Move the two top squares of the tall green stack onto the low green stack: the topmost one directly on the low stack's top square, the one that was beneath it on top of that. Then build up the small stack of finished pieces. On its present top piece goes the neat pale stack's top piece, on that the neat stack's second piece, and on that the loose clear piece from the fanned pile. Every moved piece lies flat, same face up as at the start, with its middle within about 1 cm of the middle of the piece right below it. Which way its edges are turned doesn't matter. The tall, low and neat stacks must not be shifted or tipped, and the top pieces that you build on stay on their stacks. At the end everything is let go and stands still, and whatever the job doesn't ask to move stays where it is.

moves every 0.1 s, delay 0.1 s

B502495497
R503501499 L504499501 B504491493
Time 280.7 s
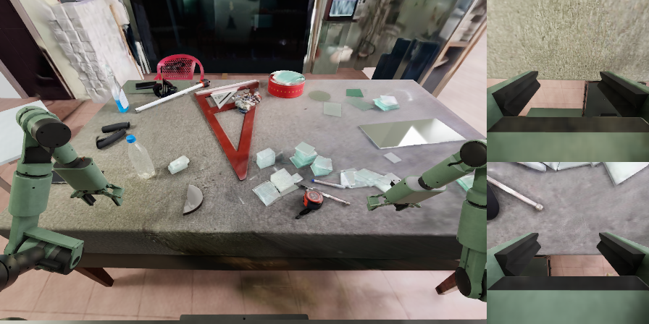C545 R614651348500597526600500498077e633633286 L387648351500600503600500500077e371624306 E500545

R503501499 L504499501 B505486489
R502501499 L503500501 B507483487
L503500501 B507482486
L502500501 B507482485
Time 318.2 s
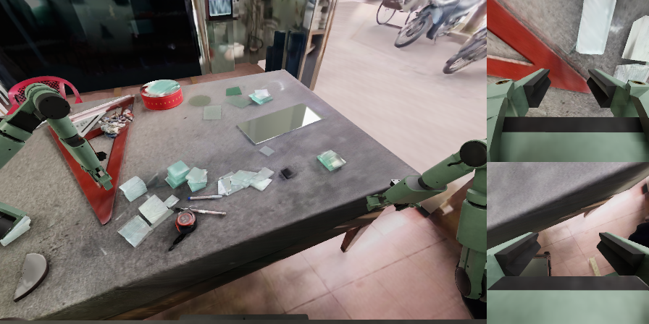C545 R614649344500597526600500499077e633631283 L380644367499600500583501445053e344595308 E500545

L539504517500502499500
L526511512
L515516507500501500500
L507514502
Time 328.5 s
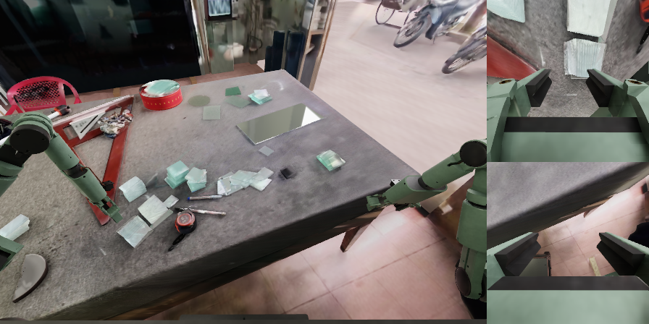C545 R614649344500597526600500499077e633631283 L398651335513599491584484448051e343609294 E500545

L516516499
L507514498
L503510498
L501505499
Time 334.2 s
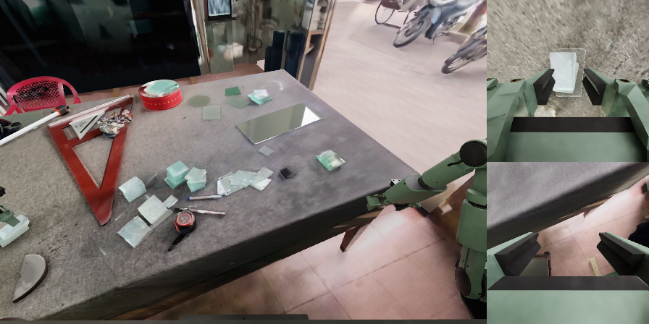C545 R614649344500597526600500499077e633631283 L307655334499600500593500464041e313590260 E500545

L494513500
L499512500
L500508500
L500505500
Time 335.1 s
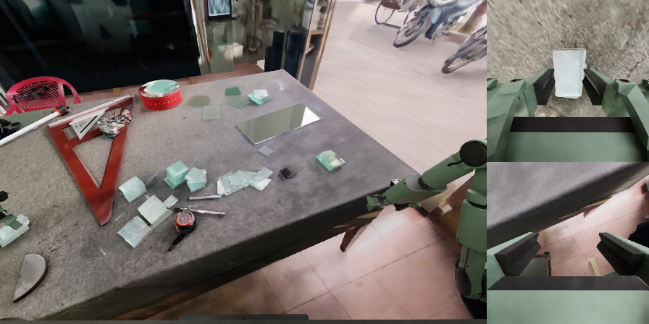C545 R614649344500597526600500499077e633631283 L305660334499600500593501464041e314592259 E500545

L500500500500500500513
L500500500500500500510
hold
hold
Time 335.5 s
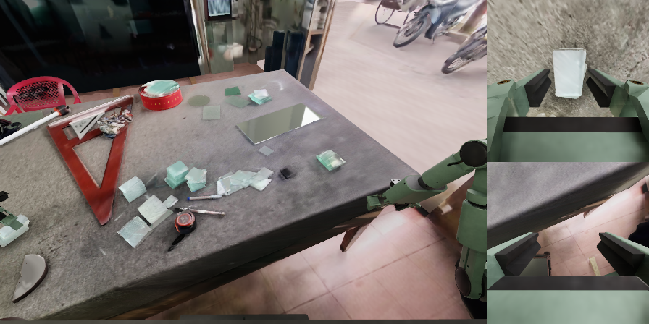C545 R614649344500597526600500499077e633631283 L305660334499600500593501464052e314592259 E500545

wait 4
L500496500
L500491500
L500481500
L500473500
L499474500
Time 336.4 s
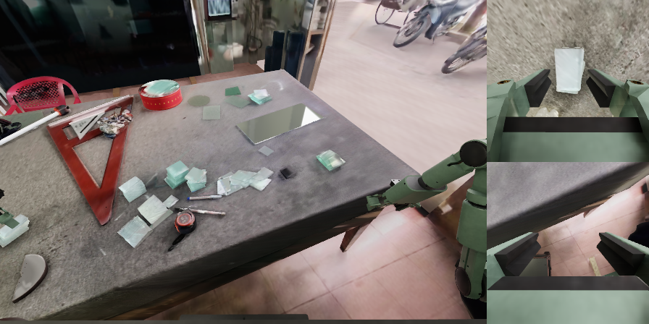C545 R614649344500597526600500499077e633631283 L304655333499600499593501464052e313590260 E500545

L500477500
L500484501
L500490501
L500495500
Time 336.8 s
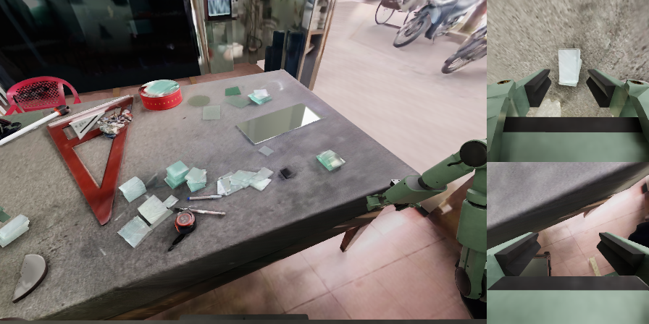C545 R614649344500597526600500499077e633631283 L304647333499600500593501464052e311586261 E500545

hold
hold
hold
hold
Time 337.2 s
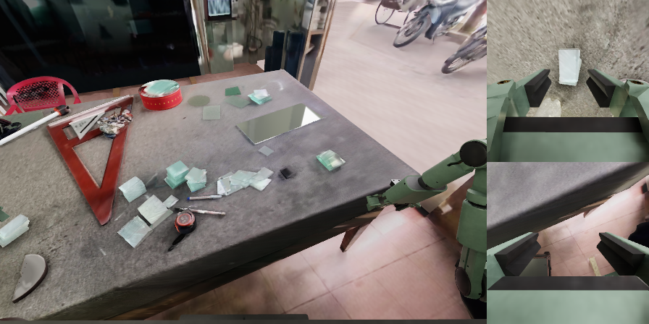C545 R614649344500597526600500499077e633631283 L304646333499600500593501464052e311586261 E500545

hold
hold
hold
hold
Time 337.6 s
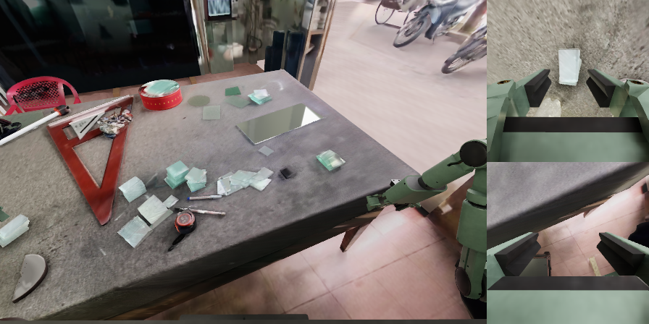C545 R614649344500597526600500499077e633631283 L304646333499600500593501464052e311586261 E500545

hold
hold
hold
hold
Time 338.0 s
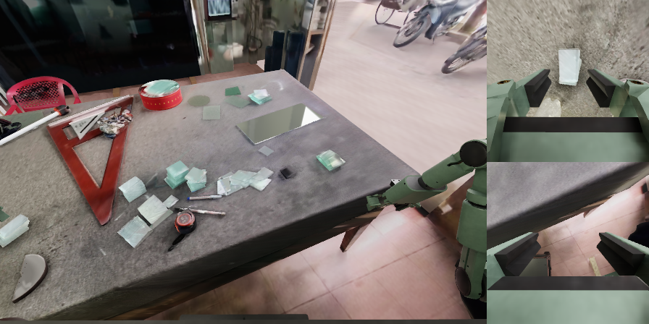C545 R614649344500597526600500499077e633631283 L304646333499600500593501464052e311586261 E500545

hold
hold
hold
hold
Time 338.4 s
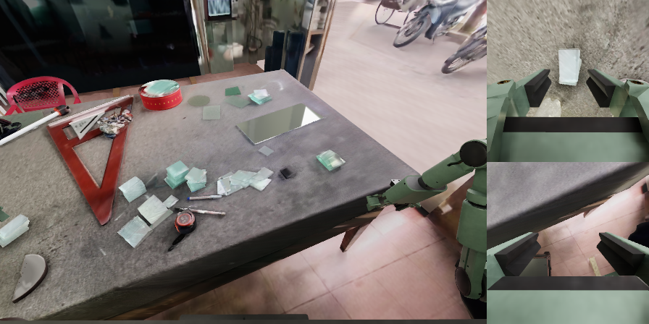C545 R614649344500597526600500499077e633631283 L304646333499600500593501464052e311586261 E500545

done
